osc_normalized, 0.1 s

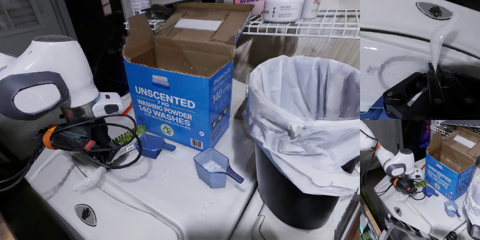R 372 -59 23, 0 0 -100, -30 95 0, 10. Camera 195 -501 443, 62 54 -57, 61 -79 -8

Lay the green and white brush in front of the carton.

[-0.018, 0.011, 0.108, 0.000, 0.000, 0.000, 1.00]
